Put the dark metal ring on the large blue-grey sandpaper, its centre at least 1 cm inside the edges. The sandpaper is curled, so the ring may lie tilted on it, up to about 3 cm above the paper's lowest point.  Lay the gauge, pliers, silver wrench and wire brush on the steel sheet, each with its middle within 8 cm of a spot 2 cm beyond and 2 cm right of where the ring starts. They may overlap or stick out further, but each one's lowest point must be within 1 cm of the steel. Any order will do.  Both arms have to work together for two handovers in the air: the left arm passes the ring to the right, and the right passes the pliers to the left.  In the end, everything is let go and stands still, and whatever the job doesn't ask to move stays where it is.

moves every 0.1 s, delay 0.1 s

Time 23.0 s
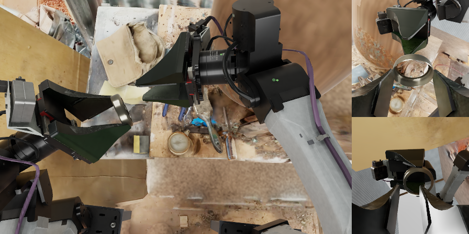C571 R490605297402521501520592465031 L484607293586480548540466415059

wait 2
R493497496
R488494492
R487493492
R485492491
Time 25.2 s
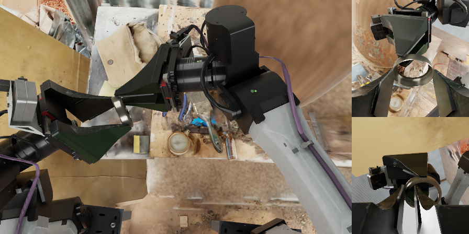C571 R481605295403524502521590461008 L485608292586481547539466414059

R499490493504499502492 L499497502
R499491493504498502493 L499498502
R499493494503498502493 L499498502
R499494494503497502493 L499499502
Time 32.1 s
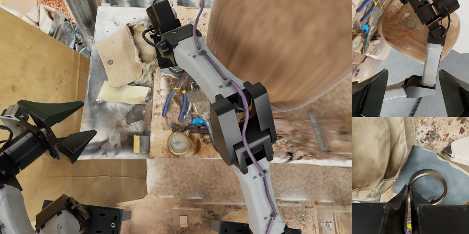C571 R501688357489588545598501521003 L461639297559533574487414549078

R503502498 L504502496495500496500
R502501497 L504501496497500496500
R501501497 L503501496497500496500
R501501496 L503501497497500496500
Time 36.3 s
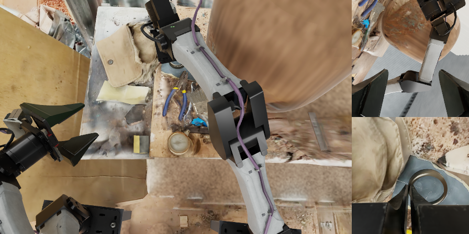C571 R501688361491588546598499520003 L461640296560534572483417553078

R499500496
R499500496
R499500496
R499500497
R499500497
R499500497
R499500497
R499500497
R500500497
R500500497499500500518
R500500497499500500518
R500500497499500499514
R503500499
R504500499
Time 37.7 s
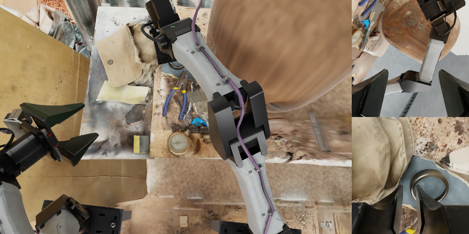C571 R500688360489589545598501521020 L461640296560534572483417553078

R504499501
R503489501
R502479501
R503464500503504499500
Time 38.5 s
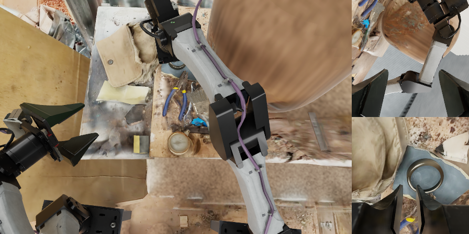C571 R504685354498591541599497511020 L461640296560534572483417553078

R509462487519525498500
R509465491522526499526
R511470491522525499526
R510470498520521500515
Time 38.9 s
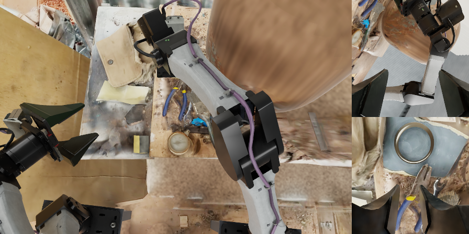C571 R506683345511589545599491493038 L461640296560534572483417553078

R508469501519518501500
R507469503518515502500
R507471501516512502500
R505471501515510501500
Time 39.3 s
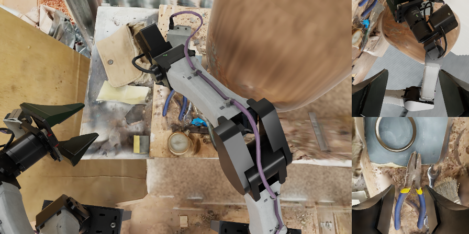C571 R510683339521584549597490476046 L461640296560534572483417553078

R503471503514508501500
R502471503513507501500
R503472503513507501500
R504473502512507501500
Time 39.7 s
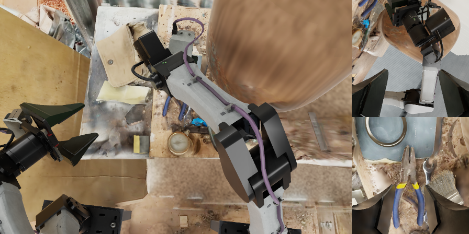C571 R510683337525583551595490471046 L461640296560534572483417553078

R503473503512506501500
R502473505511505502500
R501473507511503502500
R500473508511503502500
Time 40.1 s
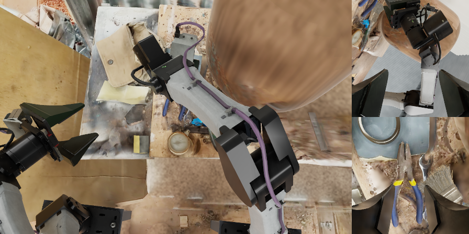C571 R511683335527582551594490467046 L461640296560534572483417553078

R500473509510502501500
R500473509510502501500
R499474509510501501500
R499476508509501501500
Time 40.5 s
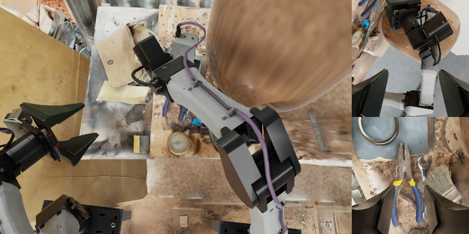C571 R512681336527580553593491466046 L461640296560534572483417553078

R499484506506501501500
R501495503
R501503500
R501504500
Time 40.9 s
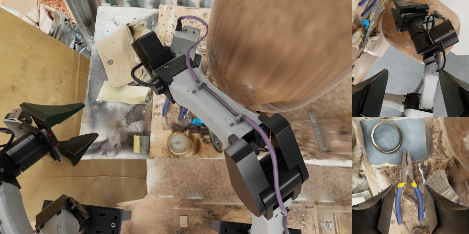C571 R511675338527576559593495464046 L461640296560534572483417553078

R500504499
R500504499
R500504499
R500504499
R500504499
R500504499
R500504499
R500503499
R500503499
R500503499
R500503499
R500503499
R500503499
R500503499
R500513504
R500523508
R500534511
R499540511
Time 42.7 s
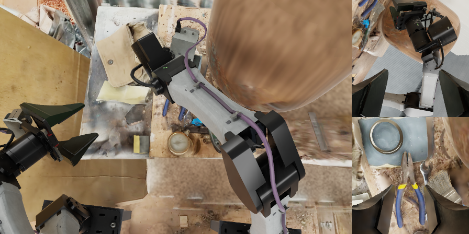C571 R511679338527577558593494464046 L461640296560534572483417553078

R499532510
R499522510
R499511510503498502500
R499506509502498502500
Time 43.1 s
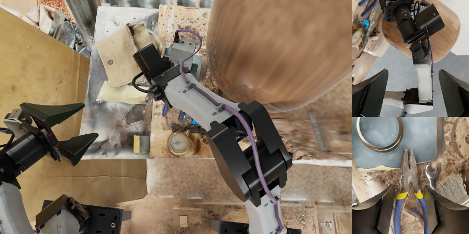C571 R511690339528577557593493464046 L461640296560534572483417553078

R500505507
R501505505
R501505504
R502505503
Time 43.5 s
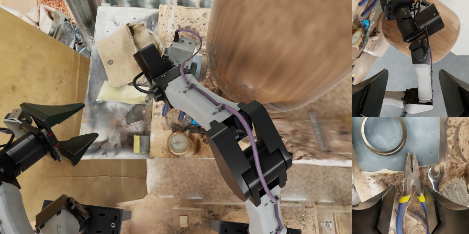C571 R510690340527576559593494464046 L461640296560534572483417553078

R502505503
R502505503
R502505502499499500460
R502505500499499500460
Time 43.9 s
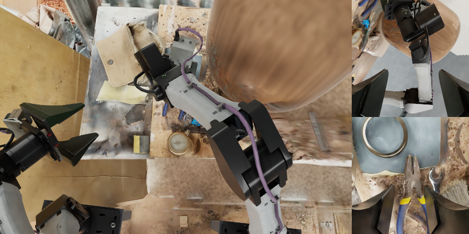C571 R510690341526576559594495465037 L461640296560534572483417553078

R500505498499500500472
R500504498499500500471
R500504498499500500471
R500497498
R500491497
R500480495
R501470493
R500460490
R500450488
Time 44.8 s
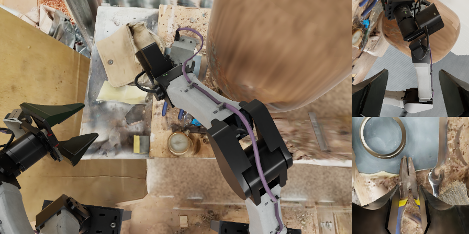C571 R511690341526576559594494466029 L461640296560534572483417553078

R499451489
R498453495503501502490
R495454502506501504490
R494455505508501504490
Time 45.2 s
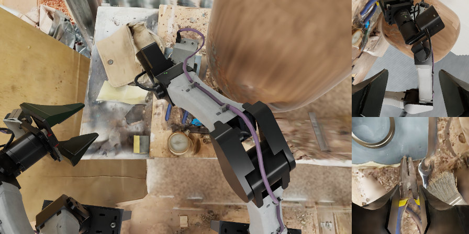C571 R513689337529580553593488466029 L461640296560534572483417553078

R493454507508501504490
R493454507509501505490
R493457508509501504490
R495468505507501503490
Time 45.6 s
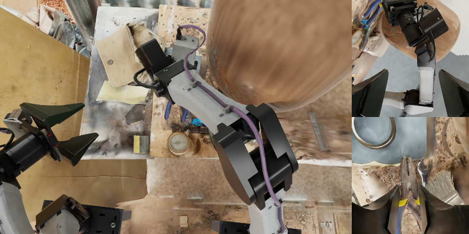C571 R512682338527579556594492465029 L461640296560534572483417553078

R497483503504500501490
R501497500
R504503499
R503503500
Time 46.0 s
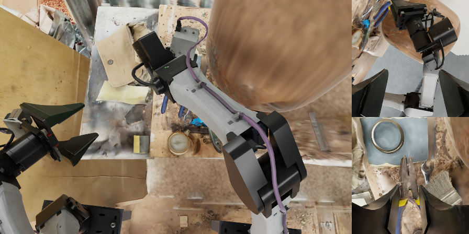C571 R511677339525577558594495465029 L461640296560534572483417553078

R503503500
R502503500
R502504499
R501504499
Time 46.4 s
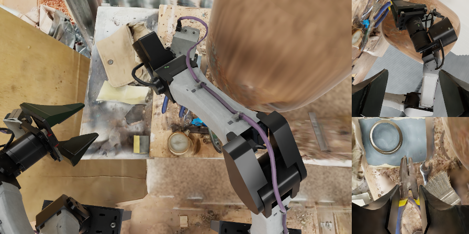C571 R511677339526577559594495465029 L461640296560534572483417553078

R501503499
R501503499
R501503499
R500503500
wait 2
